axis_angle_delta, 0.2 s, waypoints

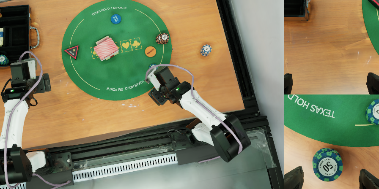R 213 -189 63, 33 24 -91, 59 -81 0, 59. L 320 284 128, 48 -3 -88, -6 -100 0, 81. Camera -138 -54 1417, 25 -5 -97, -18 -98 0

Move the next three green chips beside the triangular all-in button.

right position: 0.0 0.6 -1.3; rotation: -0.07 0.14 -0.99 0.4; gripper: 6.0
left position: 0.0 0.0 0.0; rotation: 0.65 -0.71 0.26 0.1; gripper: 8.2
